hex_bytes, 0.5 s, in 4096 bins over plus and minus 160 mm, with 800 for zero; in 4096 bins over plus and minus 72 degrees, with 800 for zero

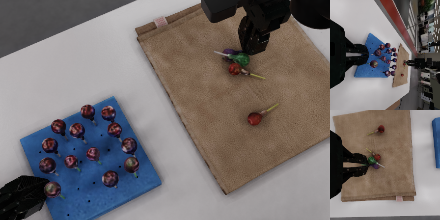R 171 719 463, -4 100 -1, -40 -1 92, 3. L -215 718 176, 52 62 59, 74 3 -68, 0. Camera 745, 0 91 41, 100 0 0

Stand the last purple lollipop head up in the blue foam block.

7C087D7DE8017FF7FBFFF7FC8008048017FA804FFF
